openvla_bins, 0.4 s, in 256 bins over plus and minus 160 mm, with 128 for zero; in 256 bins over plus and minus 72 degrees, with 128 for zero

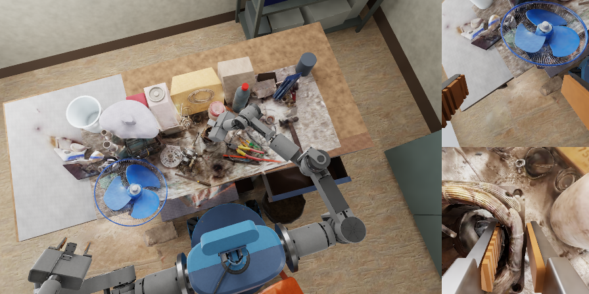R -41 -91 1307, -41 1 91, 44 -87 21, 17. L -478 322 878, -13 -33 94, 92 31 23, 68. Camera 1348, 0 -24 -97

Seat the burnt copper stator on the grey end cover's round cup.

128 127 128 128 128 128 0 128 128 128 128 128 128 255
